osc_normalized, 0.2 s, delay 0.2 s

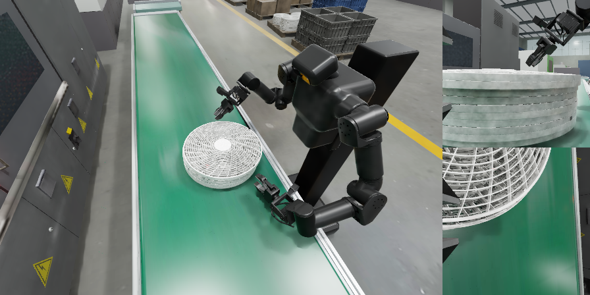R 373 -398 177, 69 -8 -72, -12 -99 0, 35. L 310 110 127, 31 -95 0, 0 0 -100, 61. Camera 655 615 973, -20 -66 -72, -95 30 0

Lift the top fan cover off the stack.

[0.008, -0.004, -0.043, 0.002, 0.006, -0.002, 0.67, 0.000, 0.000, 0.000, 0.000, 0.000, 0.000, -0.13]
